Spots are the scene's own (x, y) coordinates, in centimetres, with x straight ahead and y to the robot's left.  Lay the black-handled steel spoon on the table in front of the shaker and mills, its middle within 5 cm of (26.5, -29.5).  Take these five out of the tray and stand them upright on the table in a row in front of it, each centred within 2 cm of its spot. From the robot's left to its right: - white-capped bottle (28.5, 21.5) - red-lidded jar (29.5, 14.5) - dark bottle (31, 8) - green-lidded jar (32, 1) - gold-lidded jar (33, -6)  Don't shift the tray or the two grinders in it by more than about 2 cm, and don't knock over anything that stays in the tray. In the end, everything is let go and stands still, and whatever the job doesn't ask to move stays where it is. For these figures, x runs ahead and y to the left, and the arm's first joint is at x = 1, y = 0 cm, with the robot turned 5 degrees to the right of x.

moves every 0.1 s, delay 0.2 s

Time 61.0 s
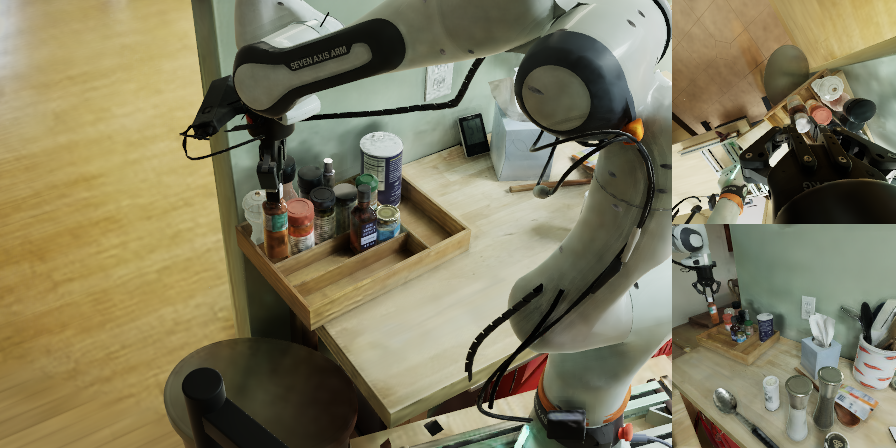C541 R476694486499600496509504599028e568594419

R550501469505501500490
R549500469505501500490
R549500468505501500490
R548500468505501500490
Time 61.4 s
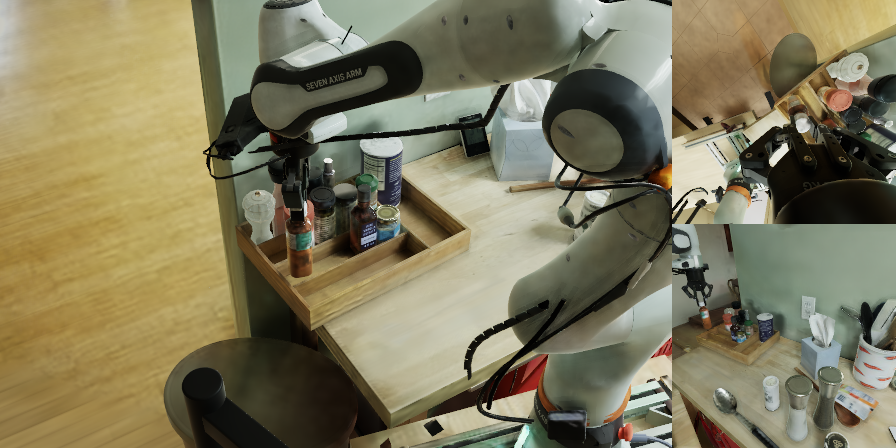C541 R485695477500600496510504599028e572593405

R548500467504501500490
R548502467504501501490
R548504467504501501490
R545513470503501501490
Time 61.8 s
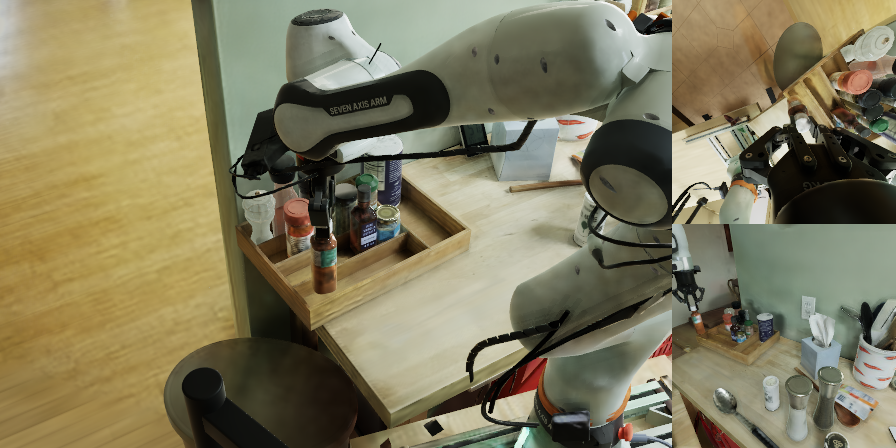C541 R497696466501600497510503599028e579596389

R541521473503501501490
R531519482503501501490
R523522490503501501490
R515523498504501502490
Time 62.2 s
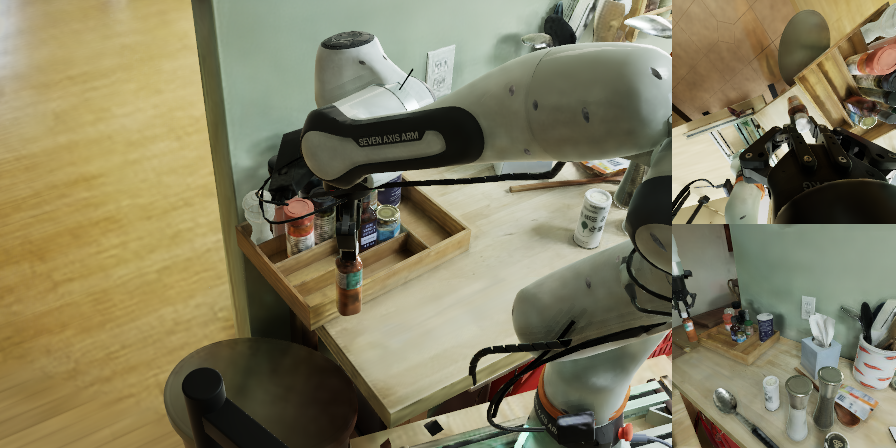C541 R505699458501600497510503599028e585598379

R510524501503500503490
R508522502503500503490
R506520502503500502490
R504518503503500502490
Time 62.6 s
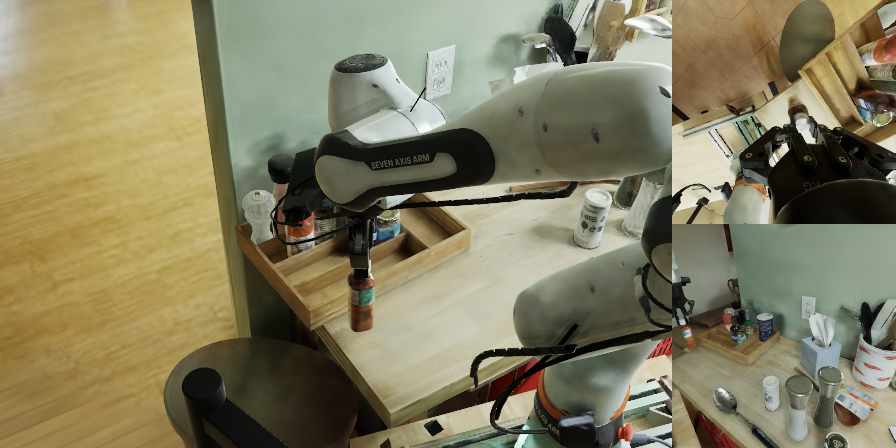C541 R509705456501600497510502599028e587600376

R503517503503500502490
R502515503503500502490
R502515503
R502514503
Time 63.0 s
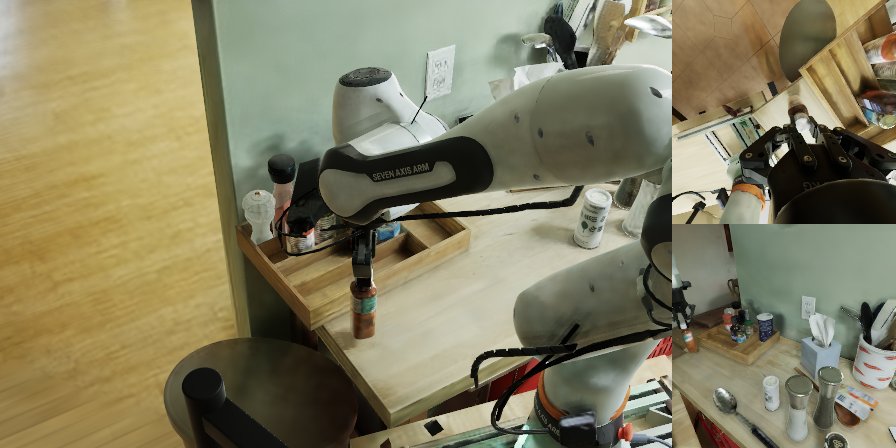C541 R510710456501600498510502599028e587599377

R502513503
R502510503
R502508503
R502506503
